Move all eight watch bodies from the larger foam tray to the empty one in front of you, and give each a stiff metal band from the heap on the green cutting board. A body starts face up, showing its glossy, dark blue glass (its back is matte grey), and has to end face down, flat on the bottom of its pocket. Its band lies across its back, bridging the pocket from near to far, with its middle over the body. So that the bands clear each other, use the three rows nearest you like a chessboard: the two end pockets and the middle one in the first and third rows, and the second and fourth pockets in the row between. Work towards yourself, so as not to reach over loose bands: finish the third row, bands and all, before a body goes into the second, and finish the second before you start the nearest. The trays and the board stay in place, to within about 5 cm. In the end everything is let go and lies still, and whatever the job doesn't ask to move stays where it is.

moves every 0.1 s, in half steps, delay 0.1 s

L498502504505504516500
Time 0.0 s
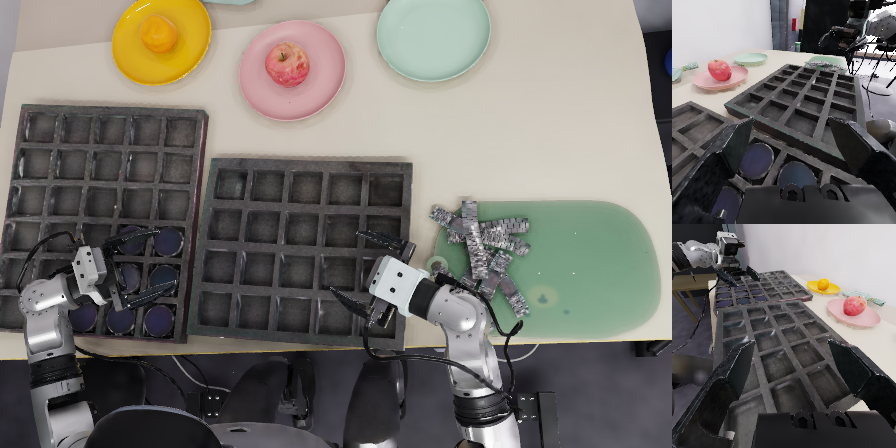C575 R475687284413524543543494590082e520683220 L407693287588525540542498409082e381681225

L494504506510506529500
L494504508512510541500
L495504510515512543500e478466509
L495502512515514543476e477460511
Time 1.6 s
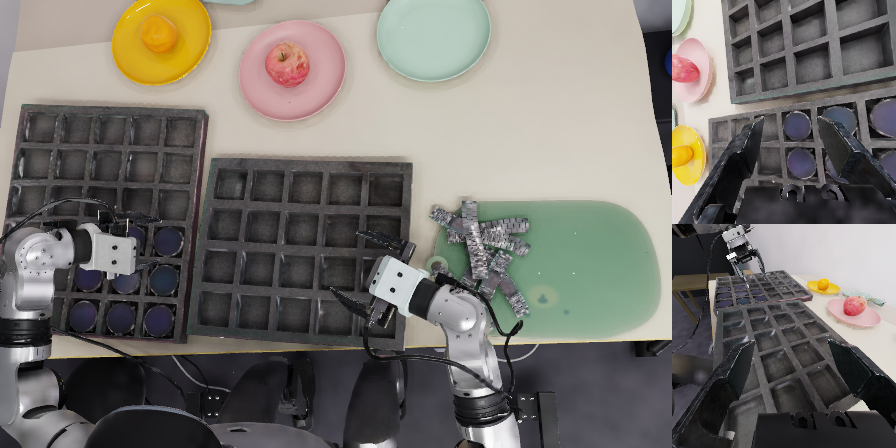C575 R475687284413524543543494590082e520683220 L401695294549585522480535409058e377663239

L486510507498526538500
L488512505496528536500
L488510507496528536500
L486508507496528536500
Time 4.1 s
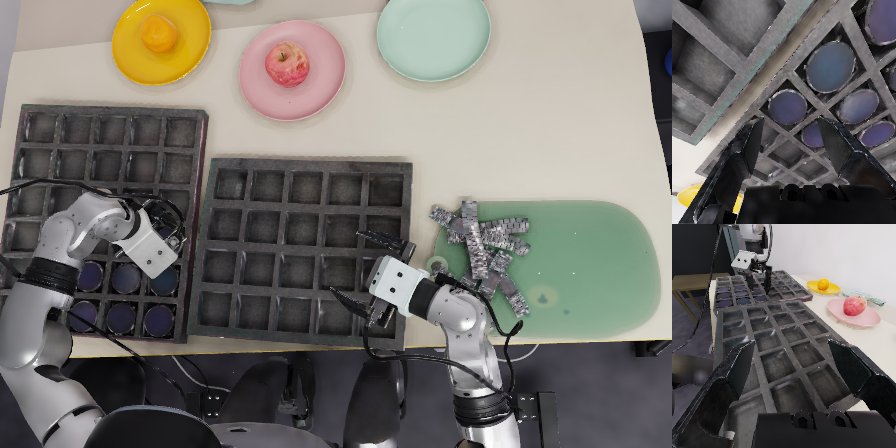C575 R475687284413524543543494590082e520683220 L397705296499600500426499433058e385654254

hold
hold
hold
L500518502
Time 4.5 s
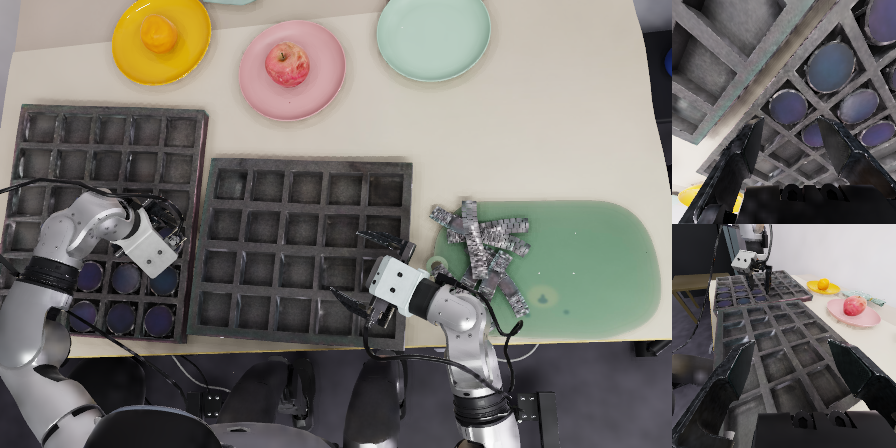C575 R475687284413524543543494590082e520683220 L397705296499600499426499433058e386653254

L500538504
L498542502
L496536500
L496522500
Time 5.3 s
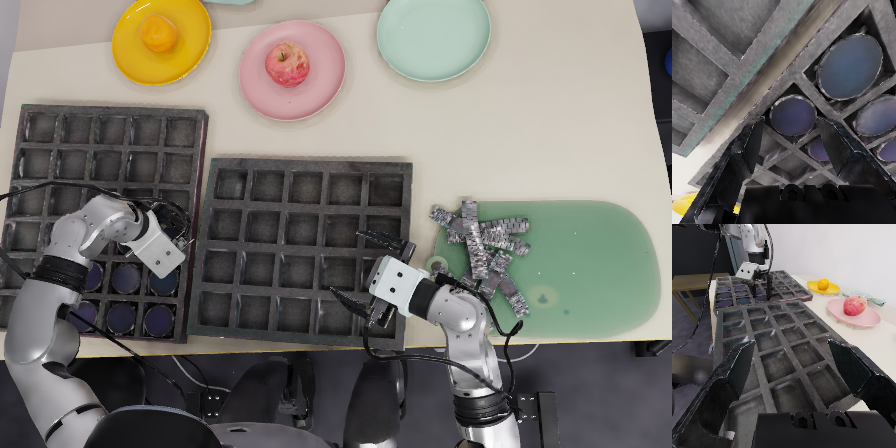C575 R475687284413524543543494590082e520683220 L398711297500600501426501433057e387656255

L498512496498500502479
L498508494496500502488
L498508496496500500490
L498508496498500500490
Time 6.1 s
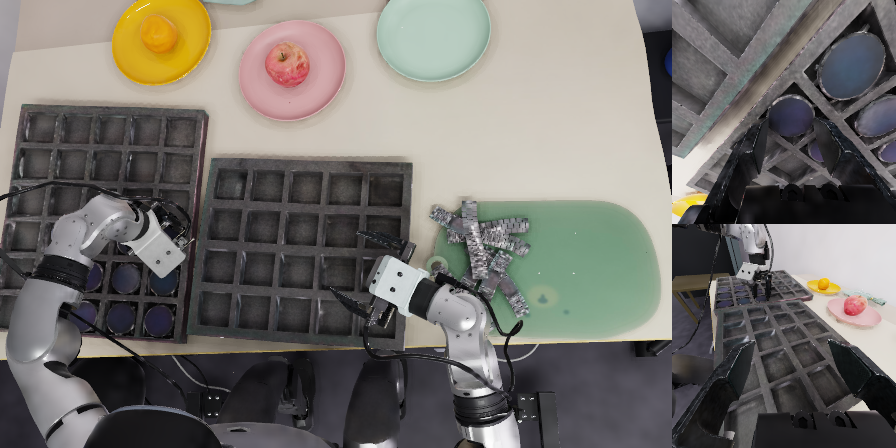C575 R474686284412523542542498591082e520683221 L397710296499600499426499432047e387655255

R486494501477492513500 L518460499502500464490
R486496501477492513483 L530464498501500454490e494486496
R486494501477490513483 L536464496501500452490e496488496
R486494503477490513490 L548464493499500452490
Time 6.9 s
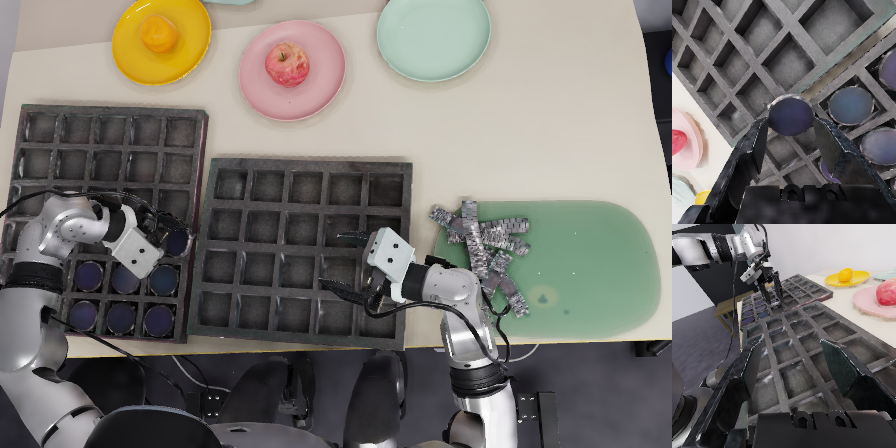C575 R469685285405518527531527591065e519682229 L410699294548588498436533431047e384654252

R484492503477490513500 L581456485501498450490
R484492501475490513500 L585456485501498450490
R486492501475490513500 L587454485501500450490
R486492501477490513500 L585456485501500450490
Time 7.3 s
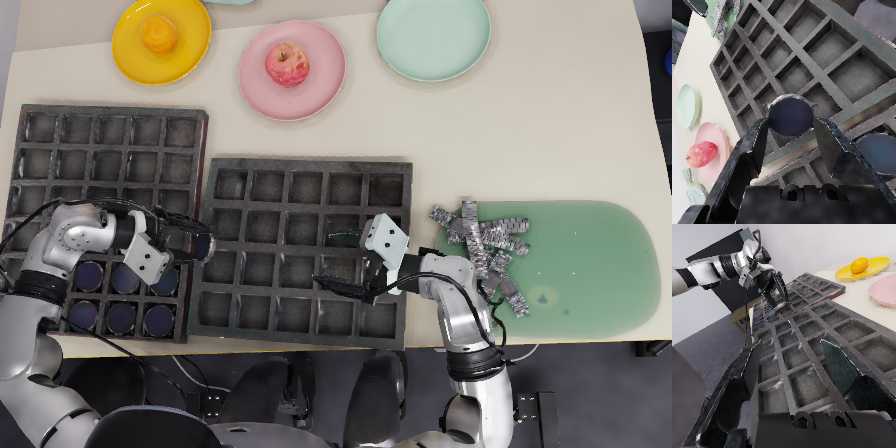C575 R466684285403514518523543587065e518681234 L426693291573569499451551430047e382656250

R484492501477490513500 L583456485501500450490
R484492501477490513500 L581458485501500448490
R486490501477490511500 L577458488501500450490
R490492501484494507500 L552468493502500466490
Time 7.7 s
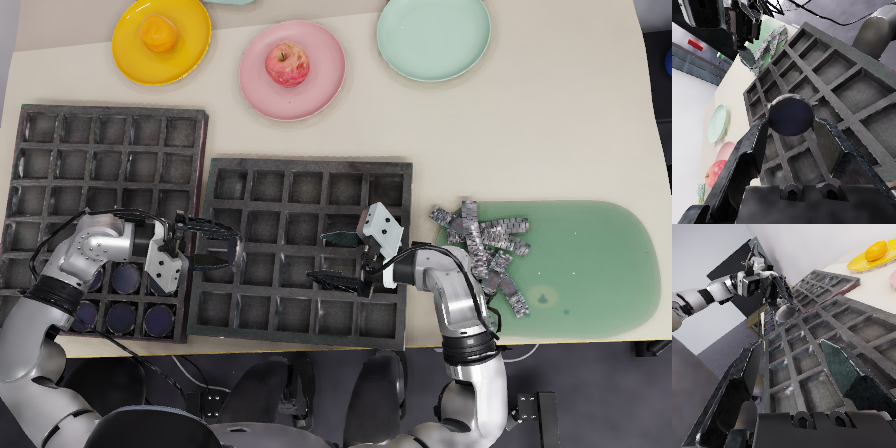C575 R464683286401510513516555582065e517681238 L437689288587549499465561429047e382658249

R490492501486494507500 L544470493502500468490
R490492501486492509500 L542472494502500466490
R490490501486492509500 L544474491500502466490
R490492501486492509500 L536474494502502468490
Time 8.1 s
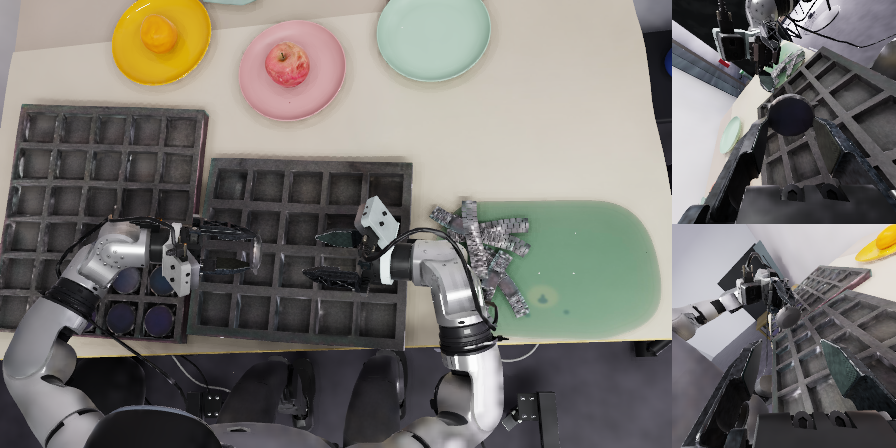C575 R463683286401507509511562578065e515680240 L445686287594533499476566428047e383662249

R490492499488494509500 L528476496502500470490
R490492501490494507500 L522480497502500472490
R492492500490494507500 L520480497503500476490
R494490500494494504500 L514484499501500482490
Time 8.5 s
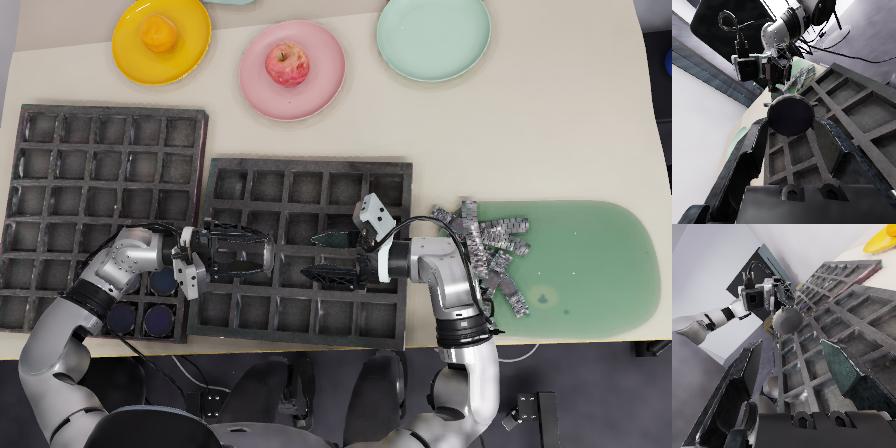C575 R462683286400504505507568573065e514680242 L450684286598518499487568428047e386667250

R492492500492494506500 L512484499501500480490
R490490501492494506500 L514486499501500476490
R488490501490494507500 L516484499500500470490
R490492499492494504500 L510484499503498476490
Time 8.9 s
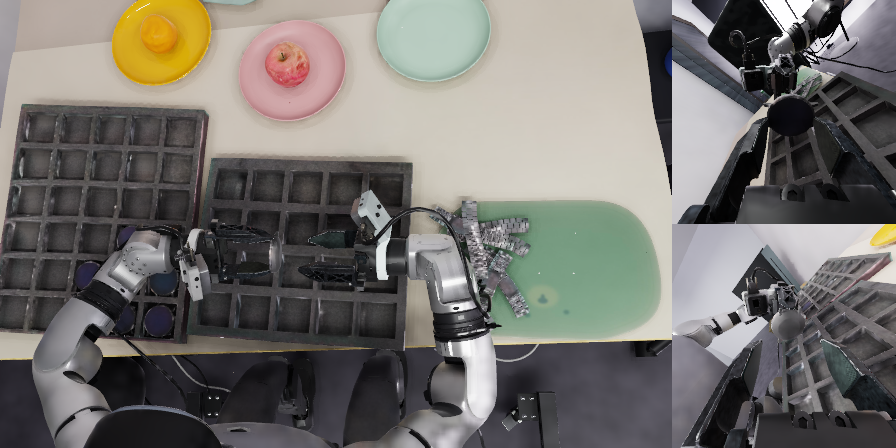C575 R461683286400502503504572570065e514680243 L452684286600508499494569428047e387669250

R494492500496496504500 L504486500503498486490
R496492500 L500488500504500494490
R496490500 L502492498
R496490500 L502492498
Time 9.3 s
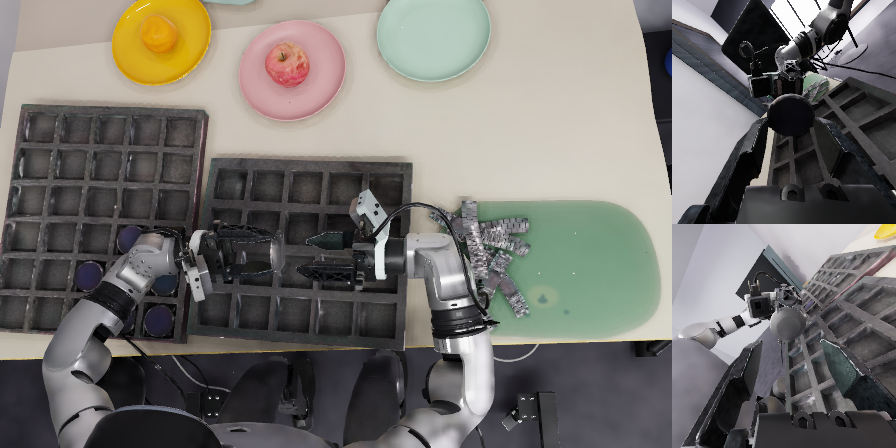C575 R460683286400501502502573568065e513680244 L452683286600503500498570428047e389671250

R496490500 L502490498
R496492500 L502492498
R498494500 L502494498
L502496500
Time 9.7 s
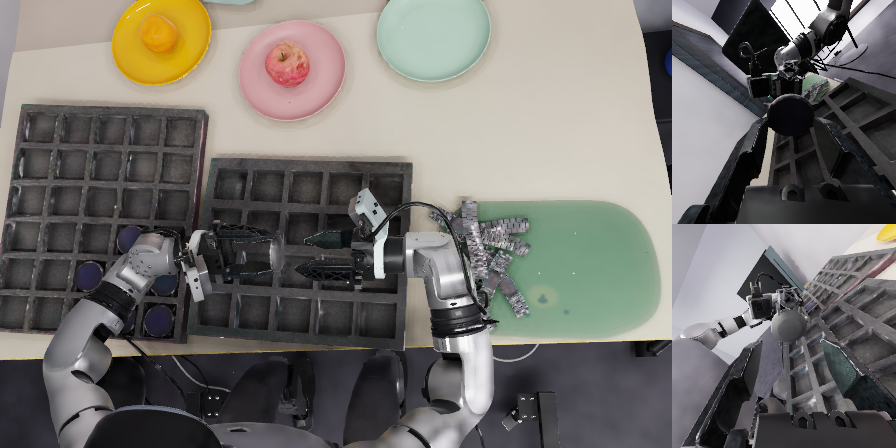C575 R460682286400500501501573569065e513679244 L452682286600502500498570429047e389671250

hold
hold
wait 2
R480496499
R458494498
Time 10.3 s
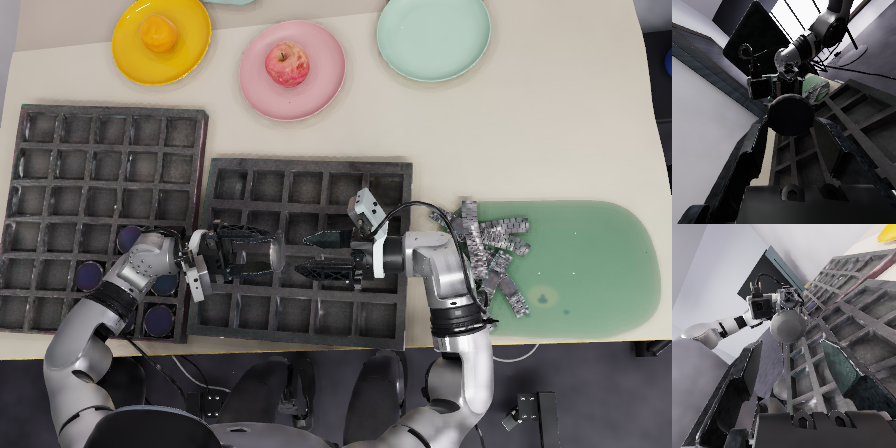C575 R459682286400500501501573569065e512680245 L453682286600501499498570429047e389671250

R456494499
R468496502
R482498503
R488498503
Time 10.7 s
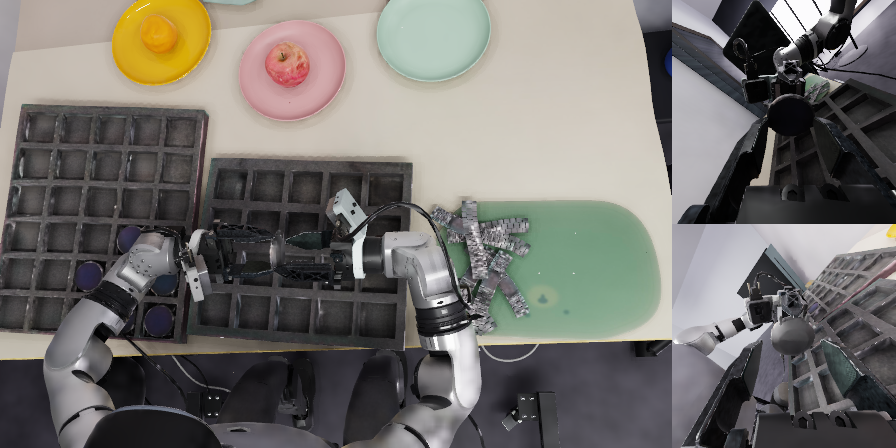C575 R452681285400501501501573568065e509681245 L453682286600501499498570429047e389671250

R494498502
R496498502
R498498500500500500471
R500498500500500500471
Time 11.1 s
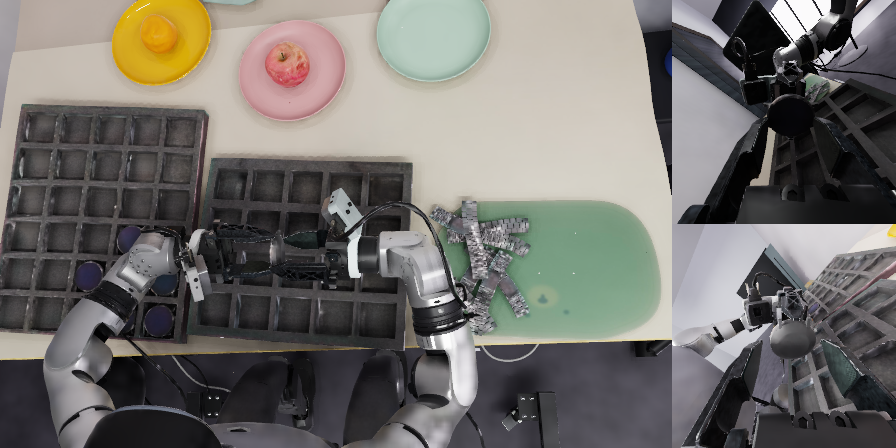C575 R452681285400501501501573568053e509682246 L453682286600501499498570429047e389671250

R500498500500500500483
R500498500500500502490
R500498500500500502490
R500498500500500502490
L500500500498500500514
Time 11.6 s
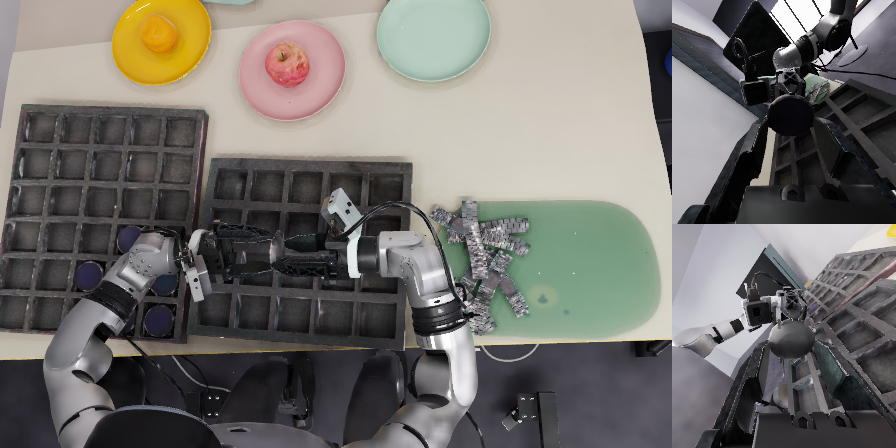C575 R452681286400501501501573568047e509682246 L453682286600501499498570429047e389671250

L500500500498500500511
L500502500500500500507
hold
hold
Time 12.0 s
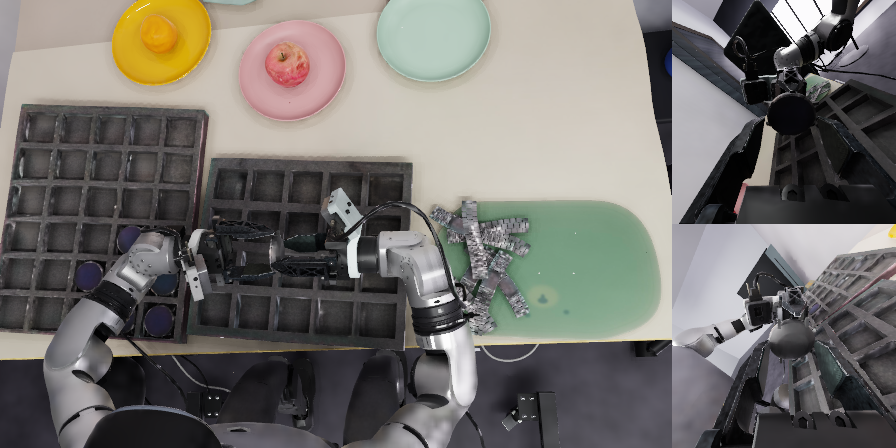C575 R452681285400500501501573568047e509682246 L453682286600501499499570428057e389671250

hold
R510502501501502490490 L484502499500500508500
R520504503501502482490 L470502498499500514500
R526506502502504470490 L464504498499500526500
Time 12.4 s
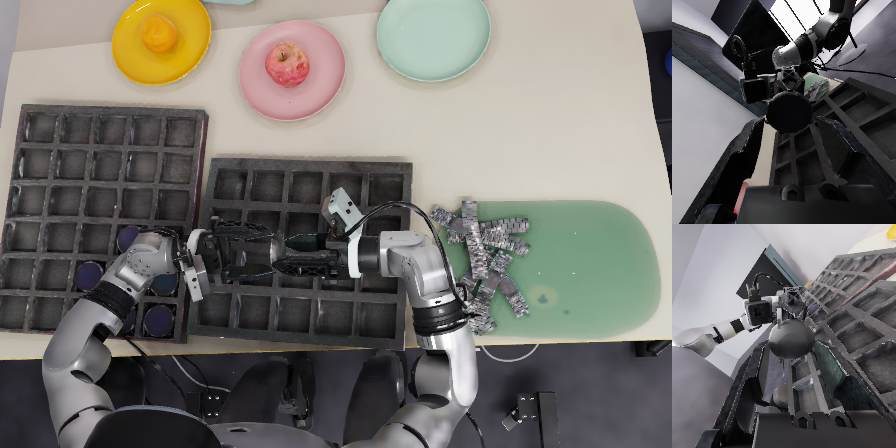C575 R453681286400505501504573569047e510680246 L450682286600506500496570429057e387669250

R524506505502504464490 L468506498500500534500
R526508506502504462490 L464510496500500542500
R531510510502504460490 L461516492499502544500
R537516514502506460490 L452522493499500544500
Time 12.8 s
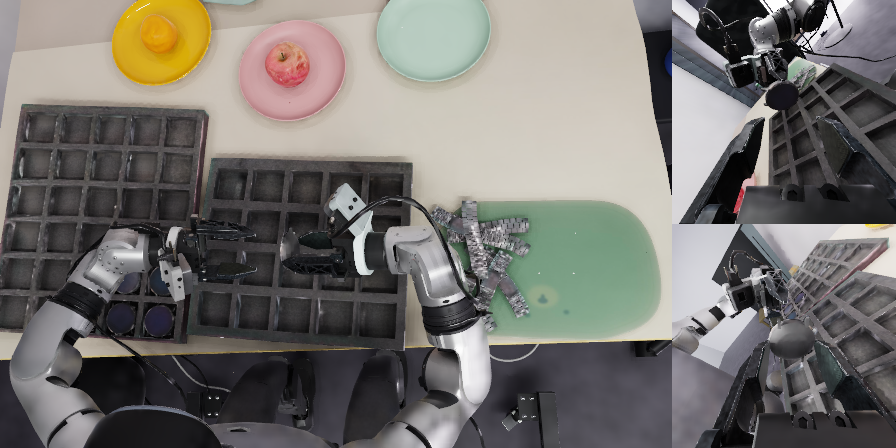C575 R458681287403525504520569570047e513675248 L443683286596528500480568430057e382662248

R539522516502506458490 L446522493499500544500
R543524516502506458490 L439524491499500546500
R545524517502508458490 L435524492499500546500
R549526519502508458490e520450507 L431528492499500546500
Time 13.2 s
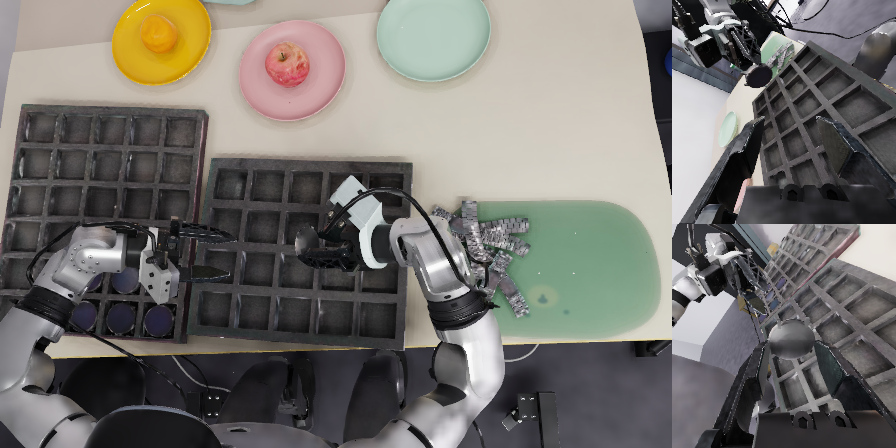C575 R464684289412546506537560571047e516669250 L432686285585553499462561430057e378655245

R551526523502508458490e518450507 L427528492499500544500
R551526523502508460490 L425528492501500544500
R547528521502508460490 L423528492501500546500
R553528523504510458490 L423528492501498546500
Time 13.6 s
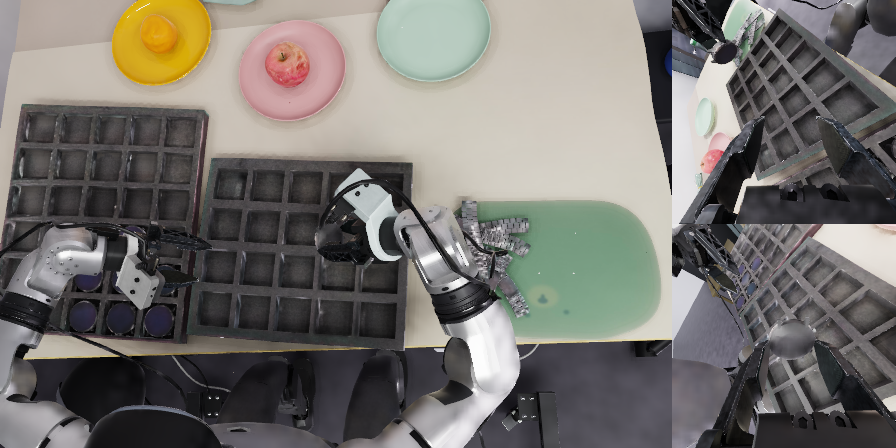C575 R471687292425565509551549571047e518661252 L420690283568573499447549431057e377651242

R555526523504512458490 L425530492499498546500
R553526523504512458490 L429530492499498546500
R554526525504512458490 L432528494501500546500
R549524523506512458490 L436528494501500548500
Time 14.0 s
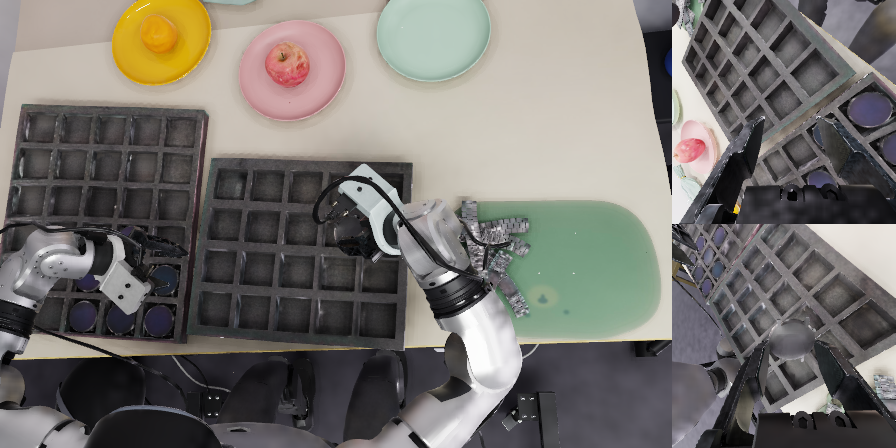C575 R478692295444582513564533570047e517657254 L407695282543590499434531432057e376647240

R549524521505512456490e494474508 L440528493501498548500
R541522518507512455490e491478511 L448526495501498548500
R533520510504510460490 L454524497501498548500
R529524508504512462490 L464522498501498548500
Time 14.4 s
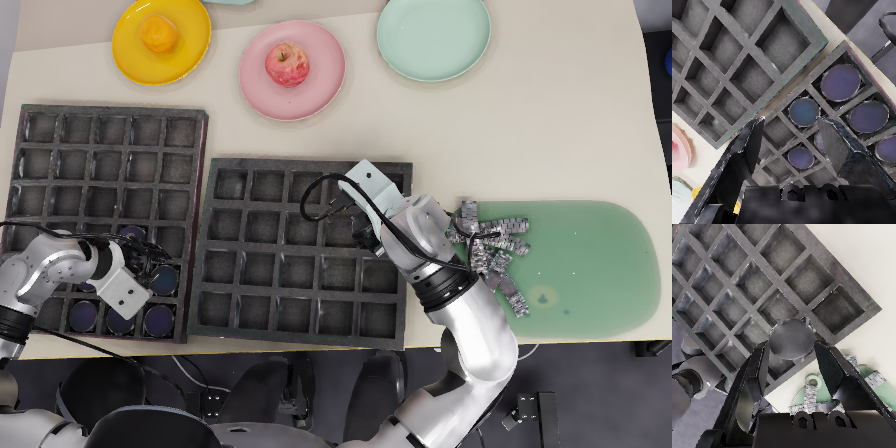C575 R484695298464592518572515568047e515654256 L400698281521598499428515432057e375646240

R521520509506508462490 L470522498501498546500
R516520507504506474490 L482524499500498530500
R512518503501506488490 L488526501499498516500
R510520503502504496490 L492524500500498506500
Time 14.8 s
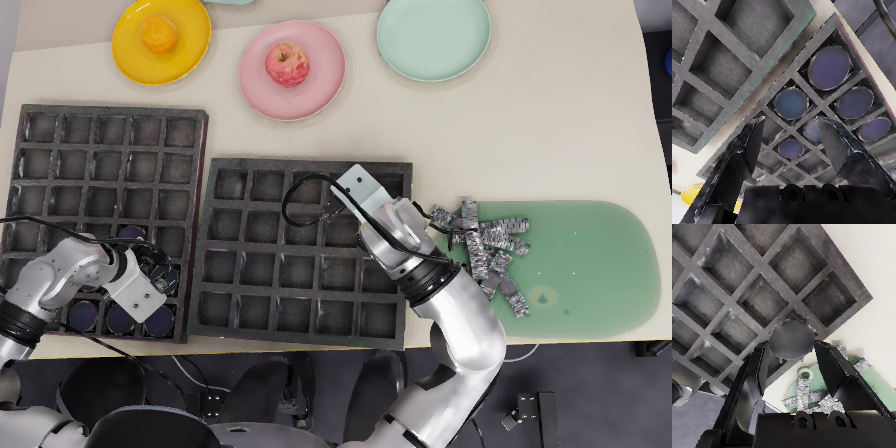C575 R485699298479596520575503567047e513654257 L397701280502600500426501433057e376646241

R508516506e506494496 L492524498
R509512510e506486496 L494520500
R508514506 L494520500
R508514506 L494522500
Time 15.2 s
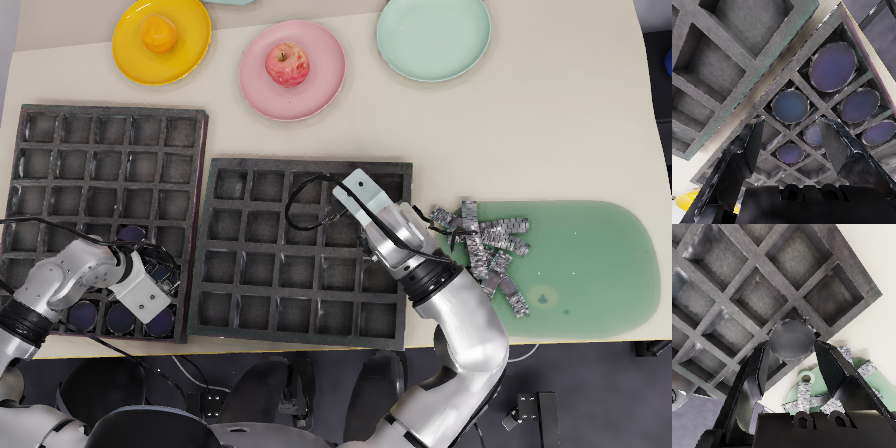C575 R485702297478596520574503567047e514654257 L397705280501600500425501433057e376648241

R510508507502504498490 L492518498
R512504505502506496490 L492512500
R512502507502506496490 L494506500
R510500505e502490500 L494504500
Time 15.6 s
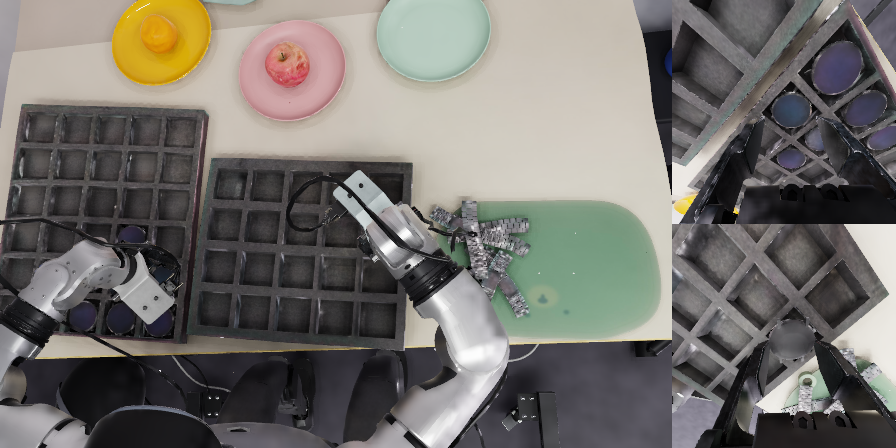C575 R485704298479596520575502567047e514654257 L397706280501600500425501434057e376648242

R508498508e502488500 L494504498
R510498505 L494504498
R508498506 L494504498
R506498506 L496502500
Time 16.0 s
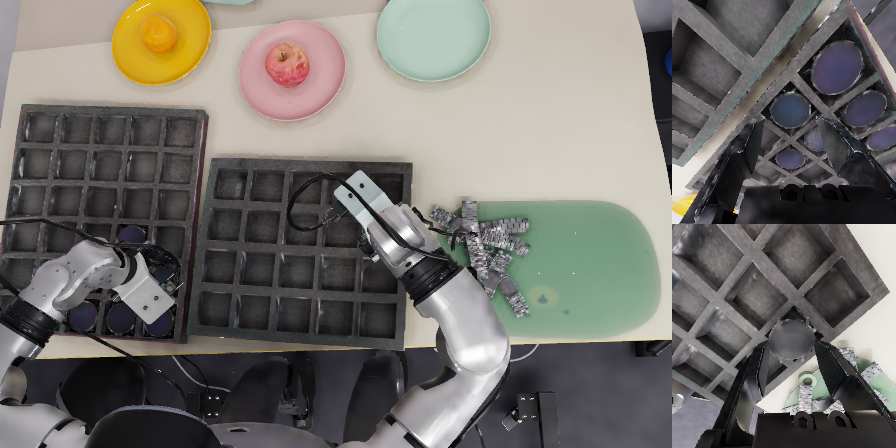C575 R485704298480596520575502566047e514653257 L397707280501600499426500433057e376648242

R504498504
hold
hold
hold
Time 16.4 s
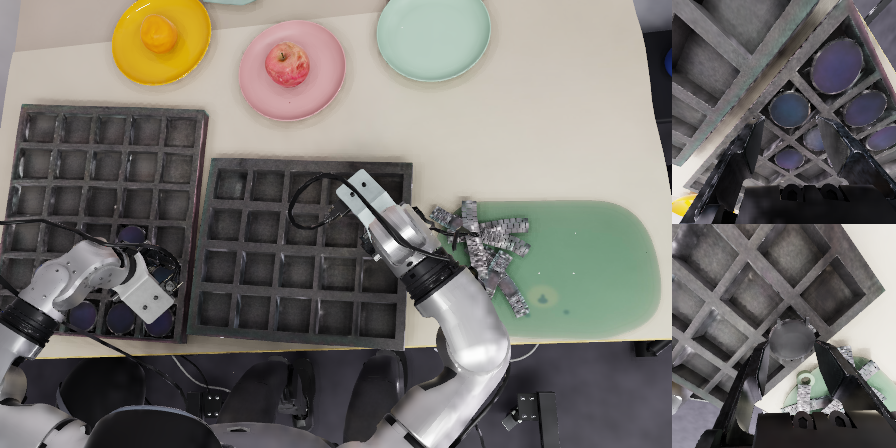C575 R486704298481596521576501565047e514653257 L397707280501600500426500433057e376648242

hold
hold
hold
R500508502 L500510500
R500516504 L500520500
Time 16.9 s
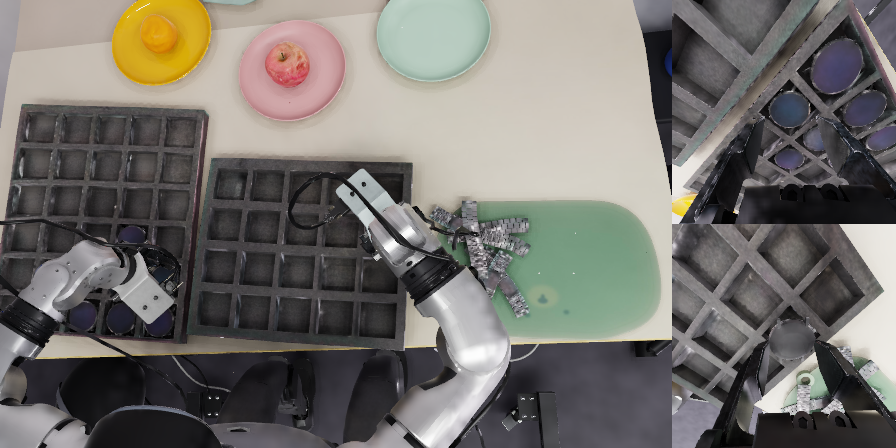C575 R486704298480596521576501565047e514653257 L397707280501600499426500433057e376649242

R498522504 L500524502
R500526500 L500522502
R499522490 L500516502
R501514484e510496491 L500512502
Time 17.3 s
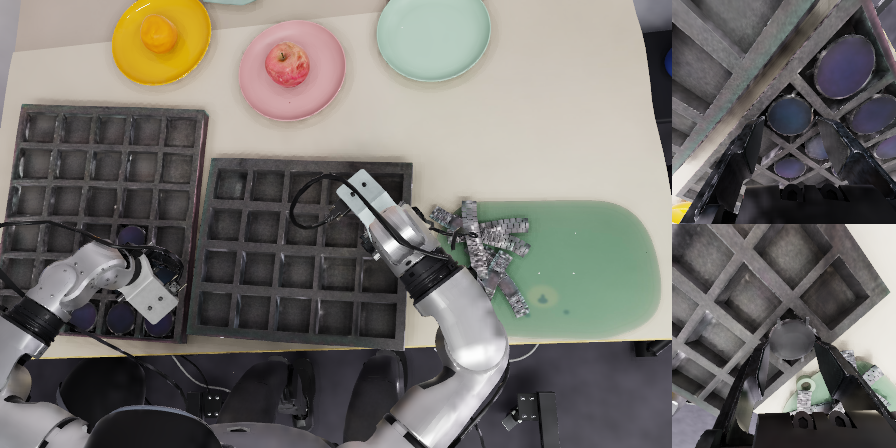C575 R486707299481596521576501565047e514654257 L397711280501600499426500433057e377650242

R497508486e510492493 L502508502
R495510488 L502506500
R494516494 L502506500
R498518494 L502504500
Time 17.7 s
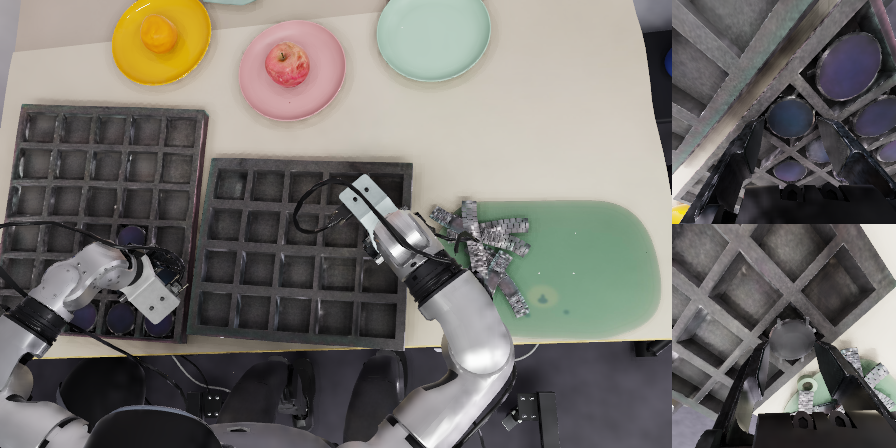C575 R486708298481596523576500565047e515654256 L397712280500600499426500433057e377651242

R498516494498498500514 L500504500500500502479
R500512494496498500508 L502504500500500502480
R498508494 L502502498498500500488
R500510492 L500502500498500500489
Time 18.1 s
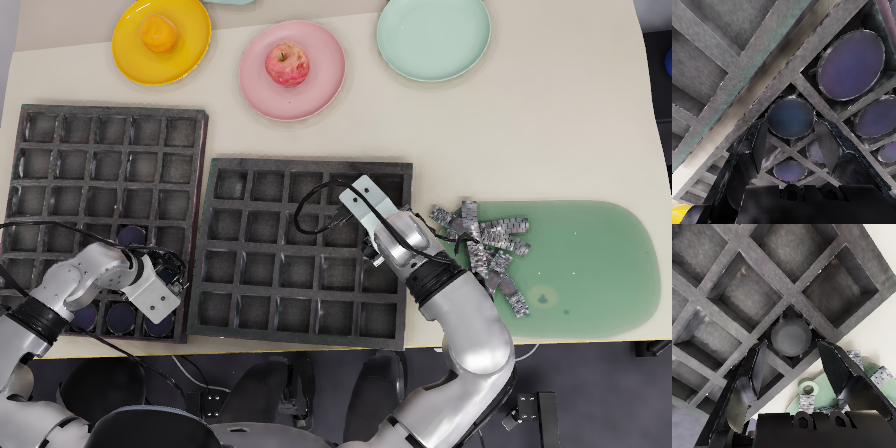C575 R486708298480595523576501565055e515654256 L396712281500600500426500432048e377651243

R500508492 L500502498498500500489
R500508492
R500492492 L502482498
R500474492496498502500 L502462498500500498490
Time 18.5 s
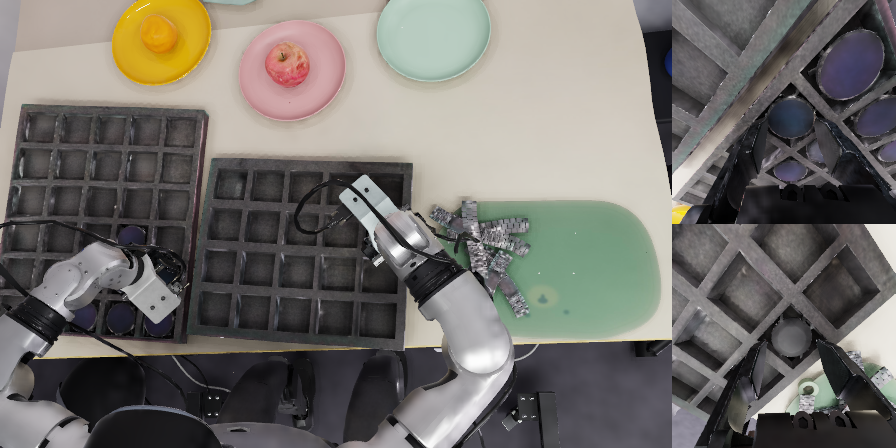C575 R486708298480595523576501565055e515653256 L396712281500600499426499433048e377650242

R494466492495494516500 L508454502501498482490
R490462501496494528500 L518456505502500464490
R488464501496492534510 L532462506501500452490
R484466501496492536510 L539460508501500450490
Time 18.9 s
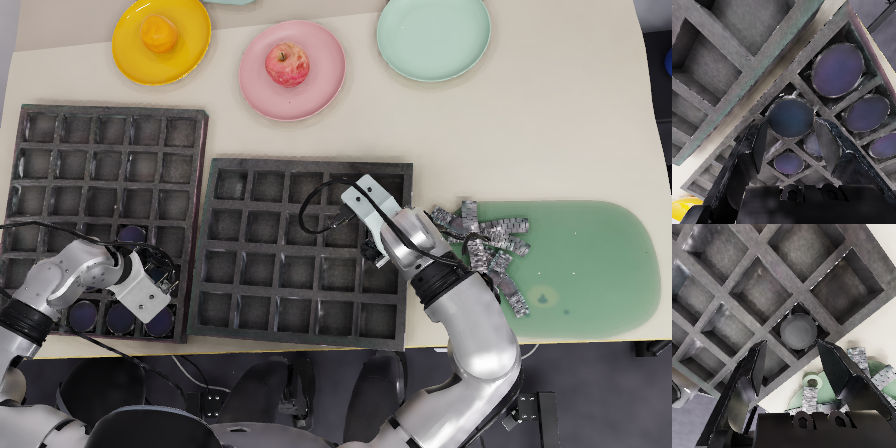C575 R485704295467593515572515568058e517651255 L398706280514599498428509431048e376649241

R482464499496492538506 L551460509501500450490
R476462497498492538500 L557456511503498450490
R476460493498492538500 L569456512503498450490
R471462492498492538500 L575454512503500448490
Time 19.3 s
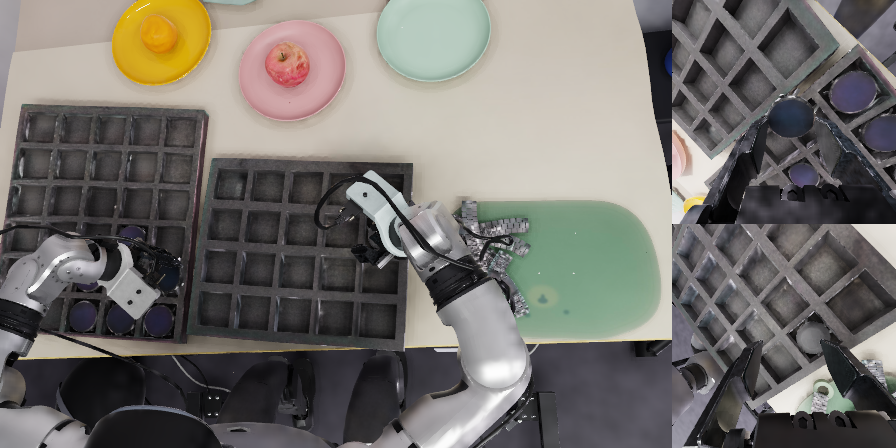C575 R481698294447584509564532570064e519650253 L407701281541591498434528430048e376649241

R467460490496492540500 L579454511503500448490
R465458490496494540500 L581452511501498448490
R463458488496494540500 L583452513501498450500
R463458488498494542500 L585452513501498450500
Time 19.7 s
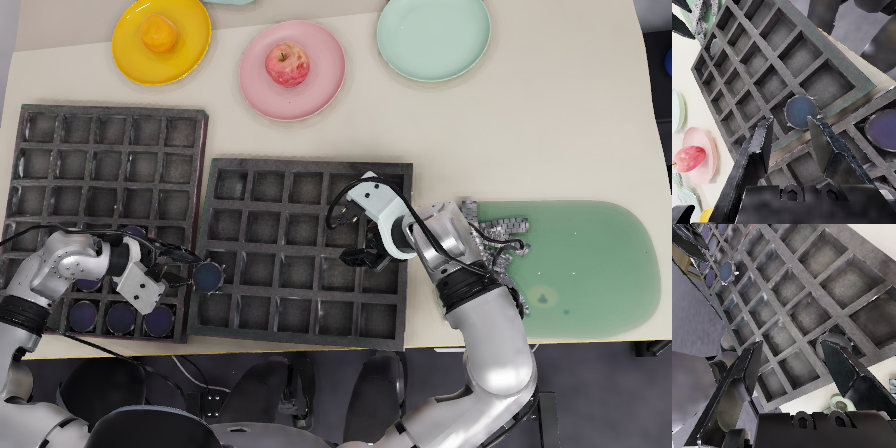C575 R476693291430571503552548571064e520650251 L420695282565576498445545430037e377651243

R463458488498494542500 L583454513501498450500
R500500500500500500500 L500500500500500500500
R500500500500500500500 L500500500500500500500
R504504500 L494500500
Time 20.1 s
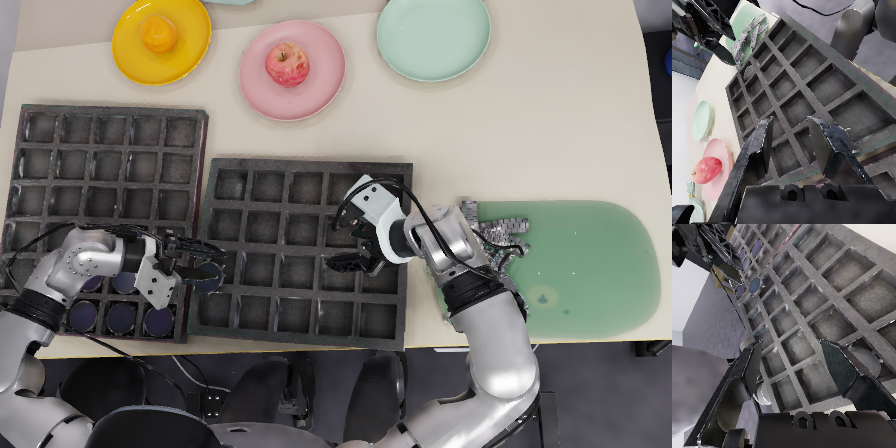C575 R473692289424565500546554571064e521652250 L425694283573569498451550429037e378654244

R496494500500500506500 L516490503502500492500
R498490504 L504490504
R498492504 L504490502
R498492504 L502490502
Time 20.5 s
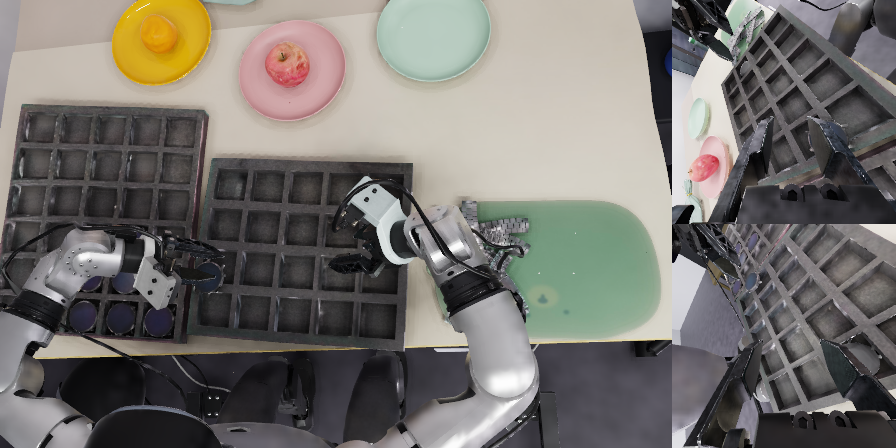C575 R473692289423564499545555570064e521652251 L427694283574567498452551429037e378653244

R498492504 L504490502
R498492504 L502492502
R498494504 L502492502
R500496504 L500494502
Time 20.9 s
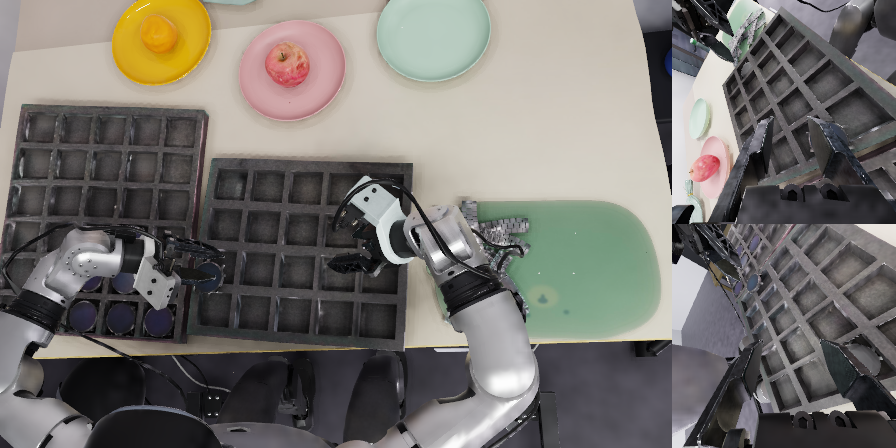C575 R473692289422563499544555571064e521651251 L427693283575566498453551429037e378653244

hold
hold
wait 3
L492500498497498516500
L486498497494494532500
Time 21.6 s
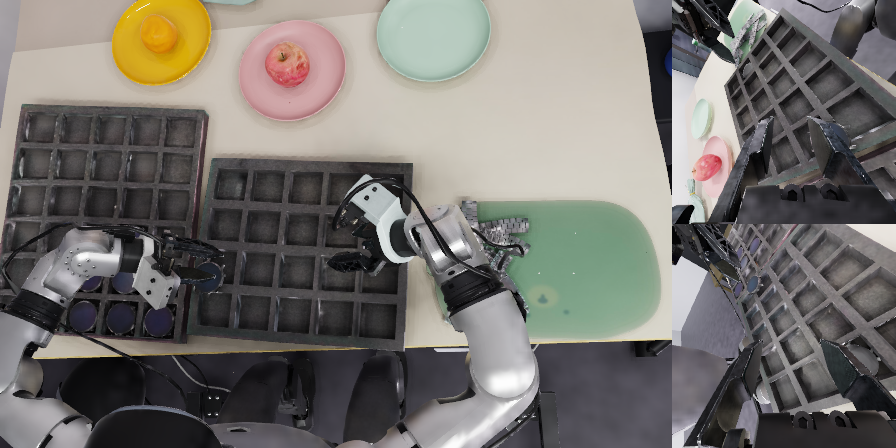C575 R473691289422563500544555571064e521651251 L427692284574568499452551429037e378652244

L478500495492492543500
L475506491491490547500
L471506492491488547529
L471504492491488549529
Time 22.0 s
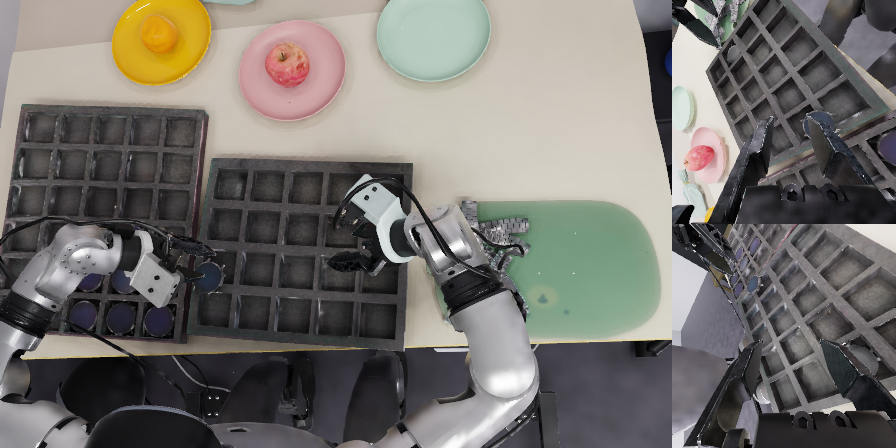C575 R473691289422563500544555571064e521651251 L424690283555584500445536425048e377647243

L469506492493486548517
L472506494495486548500
L474510494495486548500
L476512495497486548500
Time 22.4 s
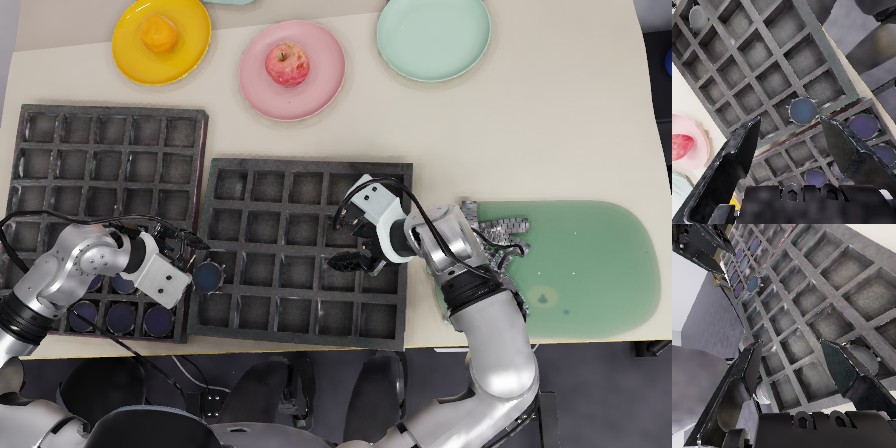C575 R473691289422563500544555571064e521651251 L419689282530595500443518420065e379643245

L480518497499486548500
L482522499499484548500
L486528501500488534500
L488530503501492518500
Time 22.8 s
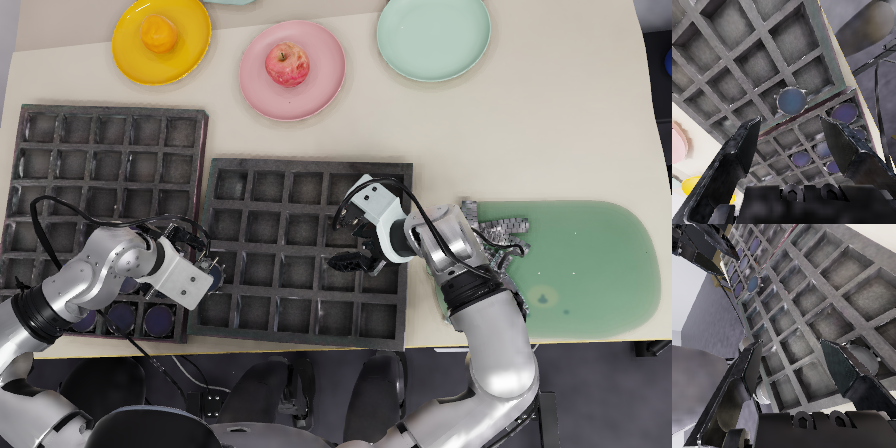C575 R473691289422563500544555571064e521651251 L418692281506600499445503417065e382642249

L490528505502496508500
L494524502e504494504
L498522502e506490506
L498522500
